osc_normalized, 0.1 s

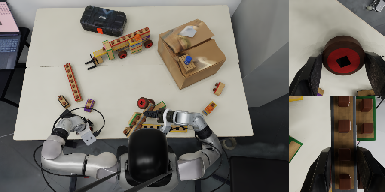R 229 -5 145, 24 84 -49, -12 53 84, 31. L 189 296 15, 0 0 -100, -55 84 0, 51. Camera 14 3 1034, 32 0 -95, -2 -100 -1

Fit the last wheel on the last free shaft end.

[0.013, 0.003, 0.006, -0.001, 0.004, -0.003, 1.00, 0.000, 0.000, 0.000, 0.000, 0.000, 0.000, 0.73]
